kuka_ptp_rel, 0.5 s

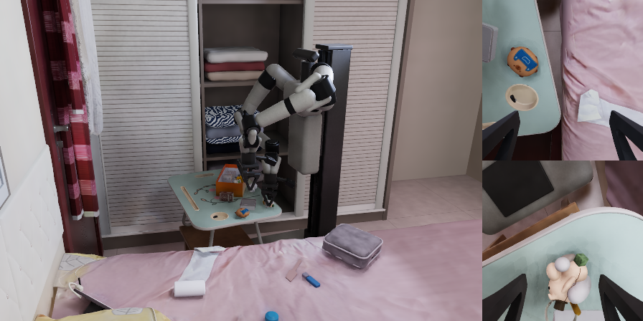R joints -35 14 -97 -109 -57 37 -79, 204 111 28, 0 0 -100, 47 88 0, 63. L joints -80 59 -89 -96 -56 -55 -32, 356 238 183, 1 0 -100, 14 99 0, 79. Camera 927 1695 851, -33 -88 -34, -94 35 0

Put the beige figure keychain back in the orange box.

R: PTP_REL {A1 0.21, A2 -0.35, A3 -0.33, A4 0.47, A5 -0.36, A6 0.41, A7 0.17}
R: GRIP(0.0)
L: GRIP(79.9)
